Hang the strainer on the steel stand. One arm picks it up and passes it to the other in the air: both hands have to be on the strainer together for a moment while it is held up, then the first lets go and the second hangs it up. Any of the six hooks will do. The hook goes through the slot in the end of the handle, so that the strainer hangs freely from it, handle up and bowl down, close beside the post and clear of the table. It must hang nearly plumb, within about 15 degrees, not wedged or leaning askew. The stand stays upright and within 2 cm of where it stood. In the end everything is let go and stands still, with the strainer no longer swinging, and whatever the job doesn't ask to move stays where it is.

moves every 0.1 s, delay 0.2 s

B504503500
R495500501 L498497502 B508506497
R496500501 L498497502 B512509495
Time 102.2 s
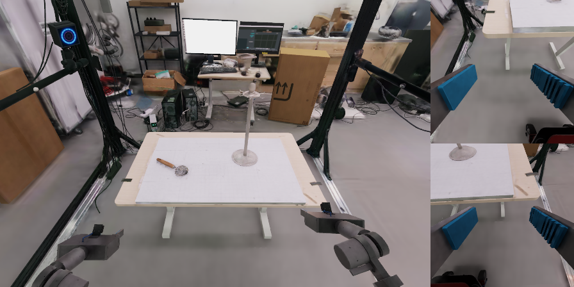C537 R596671367502569573600501496074e598630248 L403683357499567574600501500075e399633236 E500537

R498500501 L499499502 B515510493
R497500501 L499499502 B515510494
R497499501 L499498501 B515510493
B515510493
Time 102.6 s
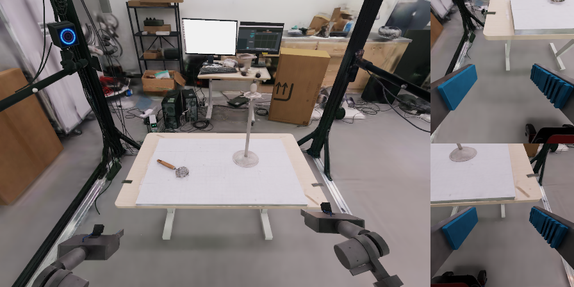C537 R596671367501568573600501497074e599631248 L404684355499567574600501501075e400634233 E500537

B515511493
B515511493
B515511493
B515510493
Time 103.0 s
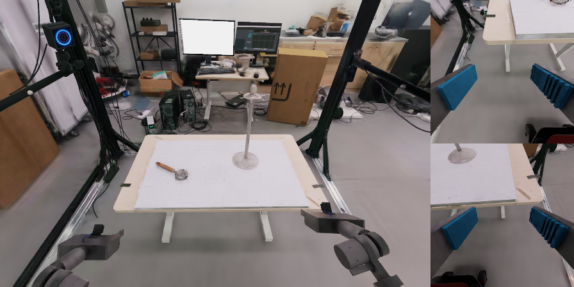C538 R594671366501568573600501497074e598630247 L402684354498567574600501501075e399633233 E500537

B515510493
B515510493
B515510492
B515511492
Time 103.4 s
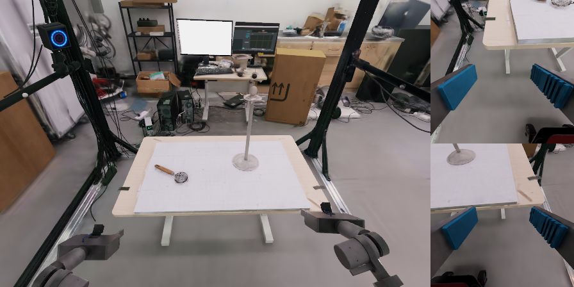C537 R595671367501568573600501497074e599631248 L403684355498567574600501501075e400633233 E500537

B515511493
B515511493
B515510493
B515510493
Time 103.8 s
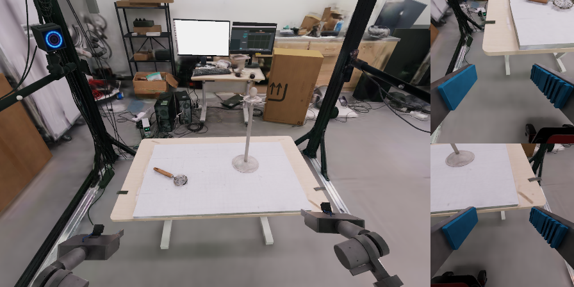C537 R594671366502568573600501496074e597631247 L402684355499567574600501500075e397634234 E500537

B514510493
B514510493
B514511493
B515511493
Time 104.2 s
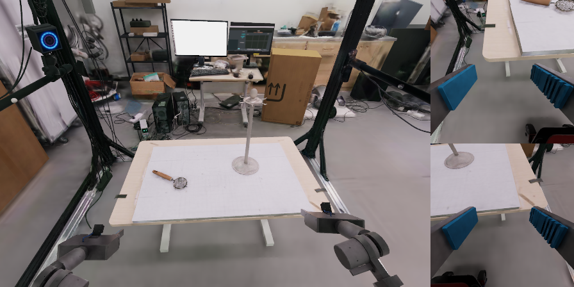C536 R598672368501568573600501497074e602632249 L406685356498567574600501501075e402634234 E500537

B515511493
B515510493
B515510493
B515510493
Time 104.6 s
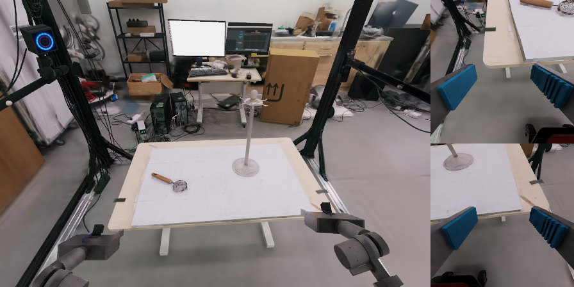C537 R599669368501568573600501498074e603629249 L407682355498567574600501502075e404631233 E500537

B515510493
B515511493
B515511493
B515511493
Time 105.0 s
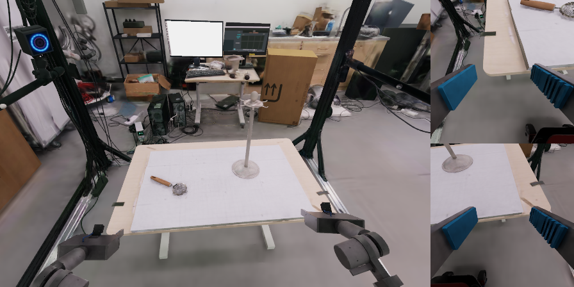C537 R598669372502568573600501496074e601629253 L406682361499567574600501501075e402631239 E500537

B515511493
B515510492
B515510492
B515510493
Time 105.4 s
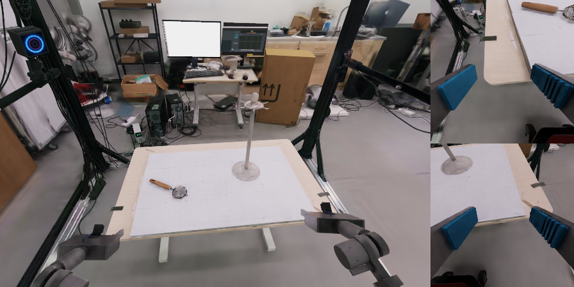C538 R595668370500568573600501498074e600628251 L403681355497567574600501502075e402631233 E500537

B514510493
B514511493
B514511493
B515511493
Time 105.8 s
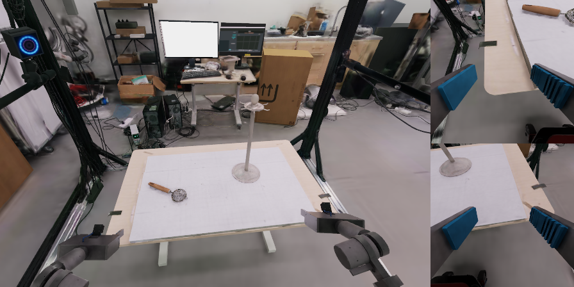C537 R598668365501568573600501497074e601628246 L406681353499567574600501501075e402631232 E500537

B515510493
B515510493
B515510493
B515510493
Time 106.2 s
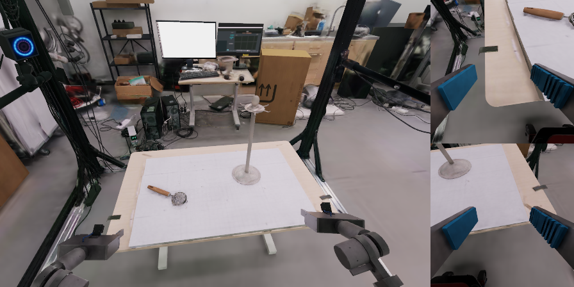C537 R597669363501568573600501497074e601629244 L405682350498567574600501501075e402631229 E500537

B515511493
B515511493
B515511492
B515510493
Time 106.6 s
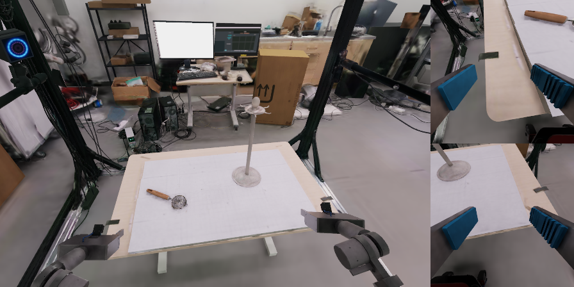C538 R597671366501568573600501498074e601631247 L405684353498567574600501502075e403634231 E500537

B515510493
B514510493
B514511493
B514511493
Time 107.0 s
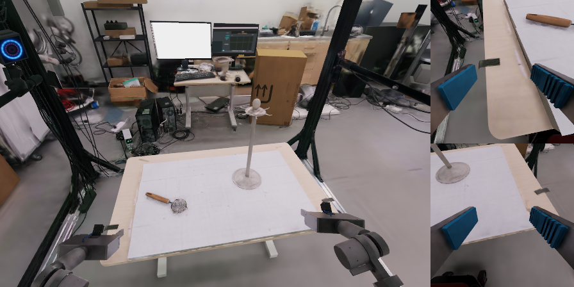C537 R596671365502568573600501496074e598631246 L404684355499567574600501500075e399634234 E500537

B515511493
B515510492
B515510492
B515510493
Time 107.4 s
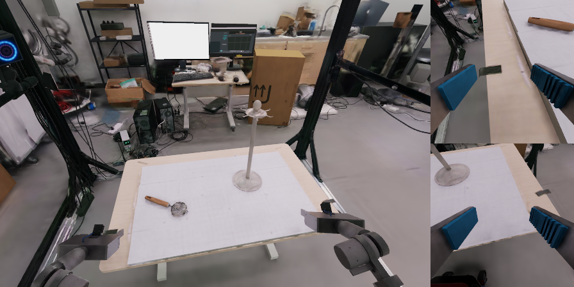C537 R598673368501568573600501497074e602633248 L406686355498567574600501501075e403635234 E500537

B515511493
B515511493
B515511493
B515510493
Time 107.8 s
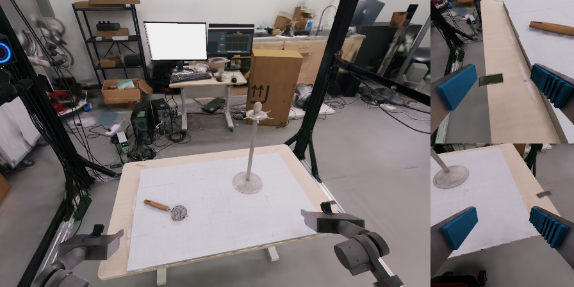C537 R594671366501568573600501497074e598631247 L402684354498567574600501501075e399633232 E500537

B515510493
B515510493
B514511493
B514511493
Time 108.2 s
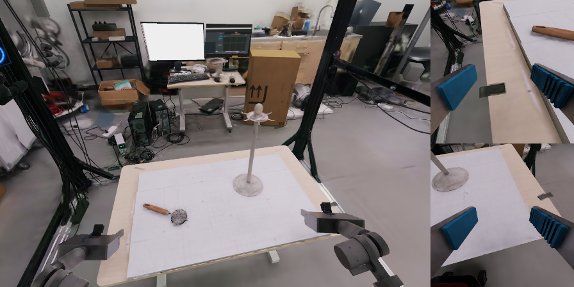C537 R596672369501568573600501498074e601631250 L404684355498567574600501502075e402634233 E500537

B514511493
B515510493
B515510493
B515510492
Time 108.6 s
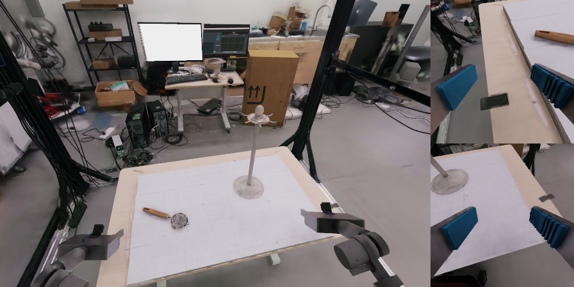C538 R596673368502568573600501496074e599633249 L404686358499567574600501500075e399635236 E500537

B515511492
B515511493
B515511493
B515511493
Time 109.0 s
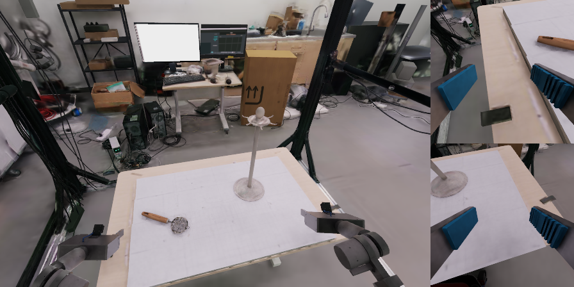C537 R595670366502568573600501496074e598629247 L403682355499567574600501500075e399632234 E500537

B515510493
B514510493
B514510493
B514510493
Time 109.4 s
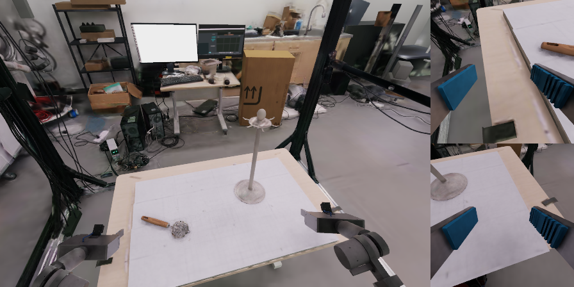C538 R596671367501568573600501497074e600631248 L404684355498567574600501501075e401633233 E500537

B515511493
B515511493
B515511493
B515511493
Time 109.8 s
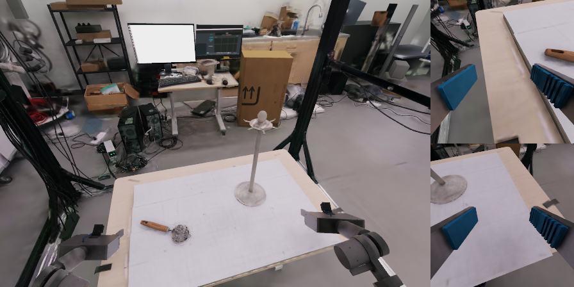C537 R597670366502568573600501496074e600630247 L405683355499567574600501501075e401632234 E500537

B515510493
B515510492
B514510493
B514511493
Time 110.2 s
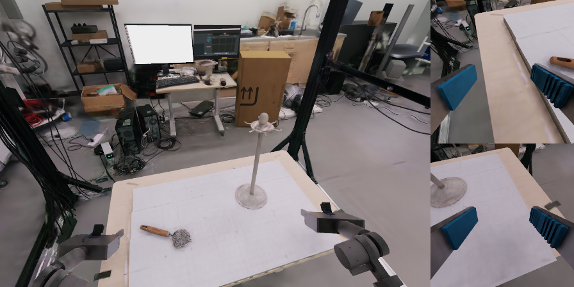C537 R597668370502568573600501496074e599628251 L405681360499567574600501500075e400631239 E500537

B514511493
B515511493
B515510493
B515510493
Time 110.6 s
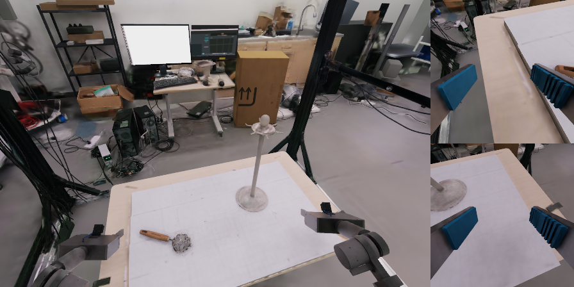C538 R592672367501568573600501497074e596632248 L400685355498567574600501501075e397635234 E500537

B515510493
B515511492
B515511493
B514511493
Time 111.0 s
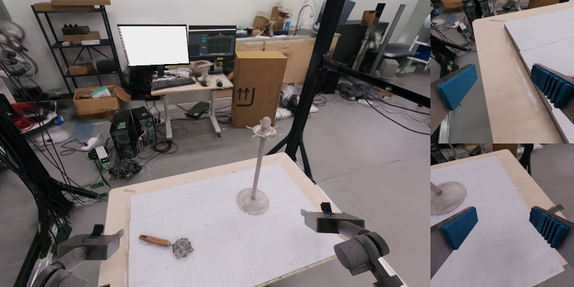C537 R599672367501568573600501497074e603632248 L407685355498567574600501501075e404634233 E500537

B514511493
B514510493
B515510493
B515510492
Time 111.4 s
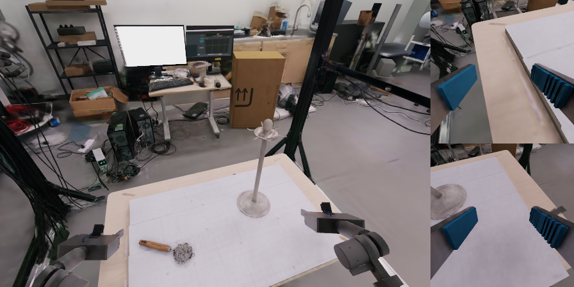C537 R596667369501568573600501497074e600627250 L404680356498567574600501501075e401630235 E500537

B515511493
B515511493
B510508495
B506505497
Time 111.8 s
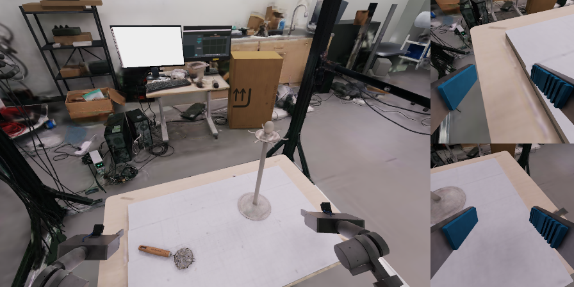C537 R596669367501568573600501497074e601629248 L404682354498567574600501501075e401632232 E500537

hold
hold
hold
hold
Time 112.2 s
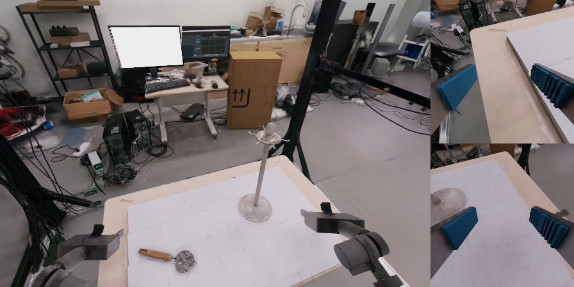C537 R596671366501568573600501497074e600631247 L404684354498567574600501501075e401633233 E500537

L504500502500501500500e500500502
L514500506499505500500e498500508
L526500510498510500500e496499516
L539499513497514500500e495498522
L550497514497519501500e493496529
L557495513497523502500e492494534
L560495508496526504500e491491539
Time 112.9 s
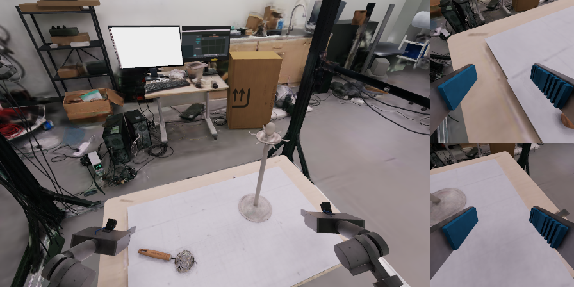C537 R596671366501568573600501497074e600631247 L417683358511569571599502483075e399632240 E500537

L560494502495529506500e490487542
L556494496495532507500e490484543
L549494489495533508500e490480543
L540495482496533509500e489477541
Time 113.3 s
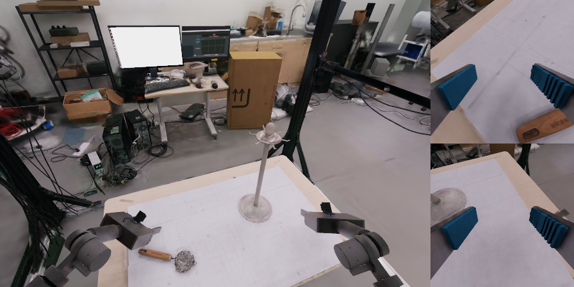C537 R596671366501568573600501497074e600631247 L444681360533575557583506444075e395628256 E500537

L530497478496533510500e489474540
L518498475495532511500e491471538
L507497474495530510500e491470534
L497496474495528510500e491470530
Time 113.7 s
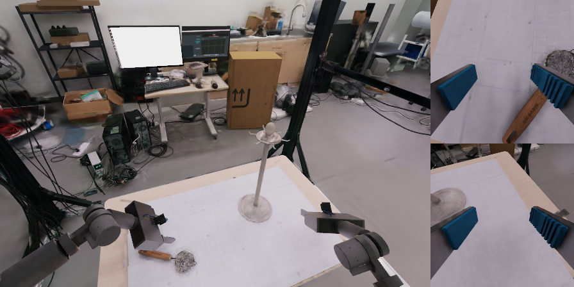C537 R596671366501568573600501497074e600631247 L460680351544584531543510410075e390618274 E500537

L490496476494525509500e493470526
L487495479494521508500e494472522
L485494482496517506500e494476517
L485495486496514505500e494480512
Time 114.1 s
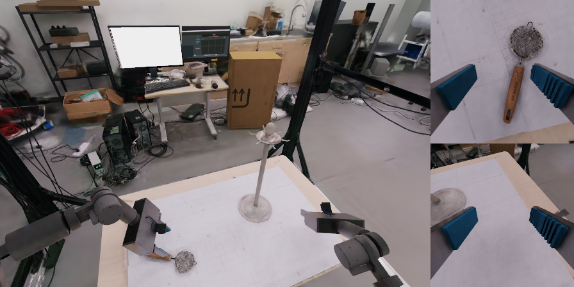C537 R596671366501568573600501497074e600631247 L459679340539592505501505400075e387605286 E500537

L488496490497509504500e498485509
L494496495499505502500e498492505
L498499498e500497502
hold
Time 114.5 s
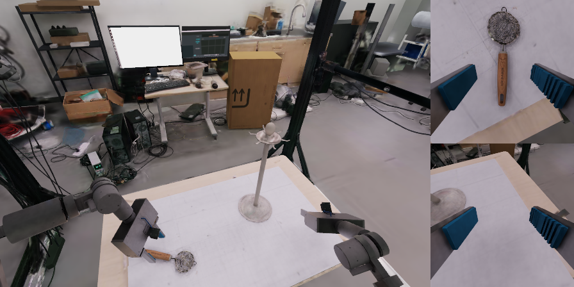C537 R596671366501568573600501497074e600631247 L453677334533594494483500401075e385598292 E500537

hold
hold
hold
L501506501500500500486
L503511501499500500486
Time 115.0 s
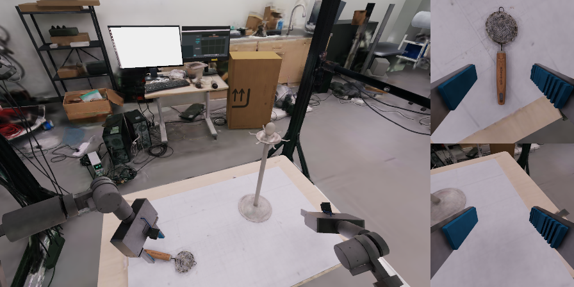C537 R596671366501568573600501497074e600631247 L453677334532594494482500402075e385597292 E500537

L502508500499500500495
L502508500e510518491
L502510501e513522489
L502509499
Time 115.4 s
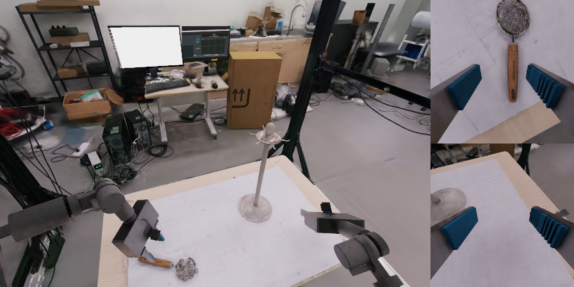C537 R596671366501568573600501497074e600631247 L453680334532595493481499402063e387598292 E500537

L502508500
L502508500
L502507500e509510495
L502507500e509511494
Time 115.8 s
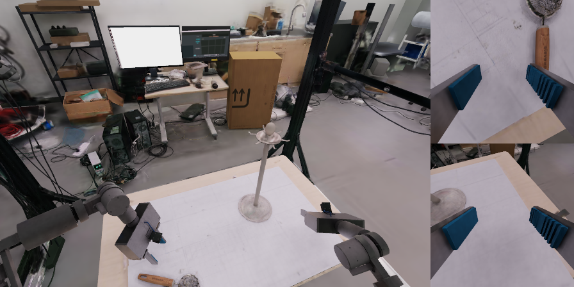C537 R596671366501568573600501497074e600631247 L454684334532595493481499402062e391604289 E500537

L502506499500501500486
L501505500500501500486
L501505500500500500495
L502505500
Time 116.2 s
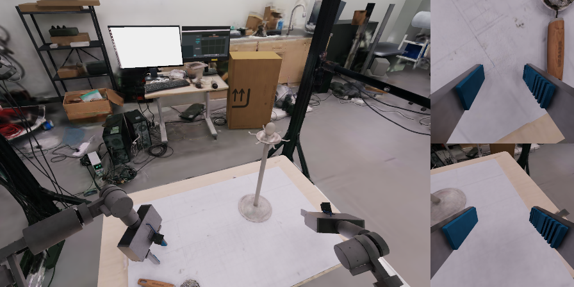C537 R596671366501568573600501497074e600631247 L455686334532594493480499402052e393606288 E500537

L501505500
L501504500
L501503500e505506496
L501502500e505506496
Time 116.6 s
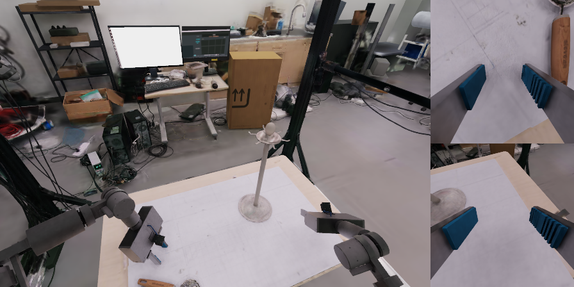C537 R596671366501568573600501497074e600631247 L455688334532594493481499402050e395607288 E500537

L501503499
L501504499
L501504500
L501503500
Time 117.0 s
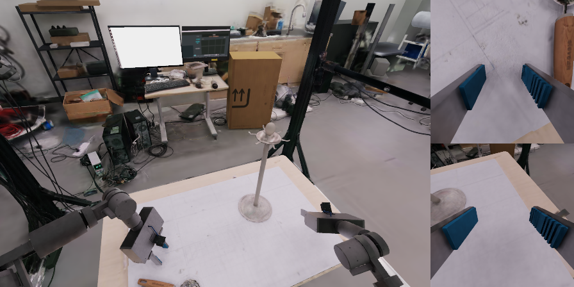C537 R596671366501568573600501497074e600631247 L456689334532594493481499402050e396609287 E500537

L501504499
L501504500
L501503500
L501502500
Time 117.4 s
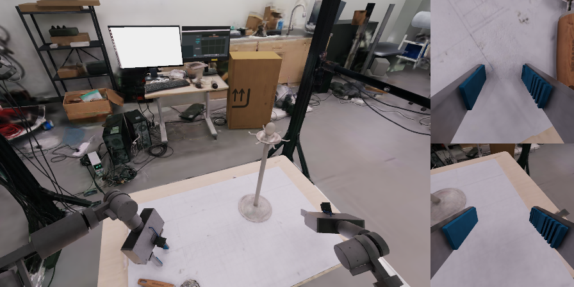C537 R596671366501568573600501497074e600631247 L456691334532594493481499402050e397609287 E500537

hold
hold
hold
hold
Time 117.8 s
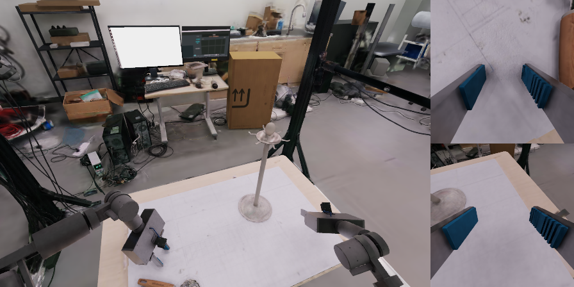C537 R596671366501568573600501497074e600631247 L456691334532594493481499402050e397609286 E500537

L500499498e498502498
L501496493500499499500e493504494
L501493486500499498500e486507490
L501489479500499497500e481508486
L500486474499498497500e478509483
L499484471499499497500e479508482
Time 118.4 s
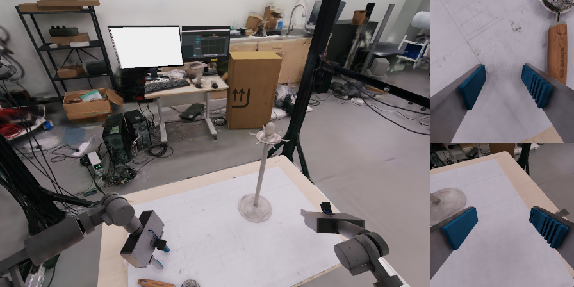C537 R596671366501569573600501497074e600631247 L458689330535594494482500402050e393611283 E500537

L499483469499499497500e479507482
L498484471e481505483
L498487477500500498500e485503487
L499493485e490502491
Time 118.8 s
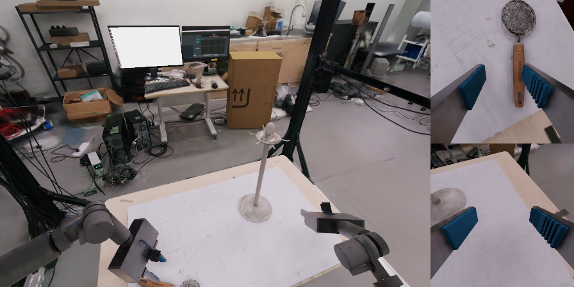C537 R596671366501569573600501497074e600631247 L458681318539592493484500401050e385614276 E500537

L499498494e497501497
hold
hold
hold
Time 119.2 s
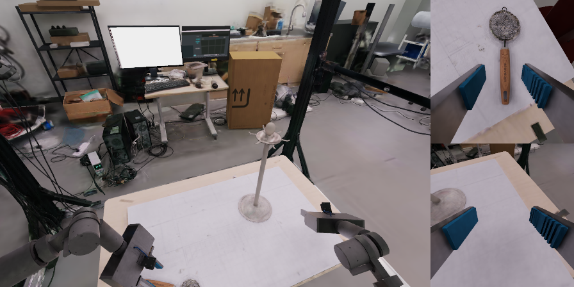C537 R596671366501569573600501497074e600631247 L457678313541591493484500401050e381615273 E500537

hold
L503506499
L505511498
L504507498
L504506498
L505508498
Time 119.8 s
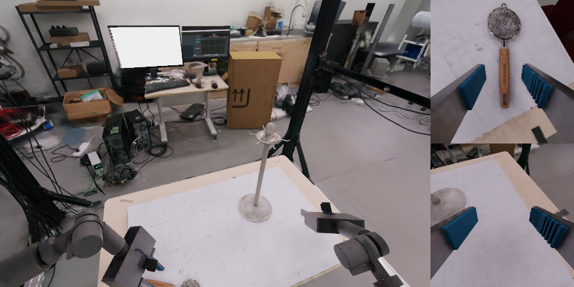C537 R596671366501569573600501497074e600631247 L458680312540591493484500401050e382616272 E500537

L504508498
L504507499
L504507499e509507495
L503507499e509507495
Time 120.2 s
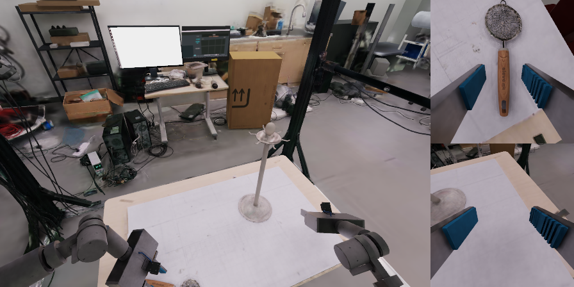C537 R596671366501569573600501497074e600631247 L460684311540591493484500401050e384617271 E500537

L503506498499499500500
L503505499
L503505500
L502505500
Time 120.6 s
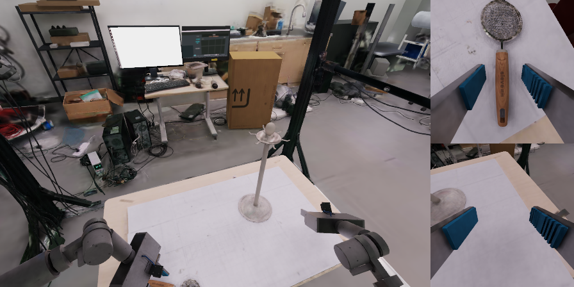C537 R596671366501569573600501497074e600631247 L461686310540591492484499401050e386619270 E500537

L502504499
L502503499
L501503500
L501503500
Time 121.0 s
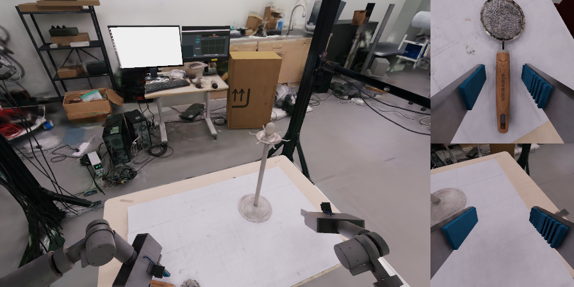C537 R596671366501569573600501497074e600631247 L462688311540591493485499401050e387620270 E500537

L501503500
L502503500e505504496
L502503500e506504496
L501503499
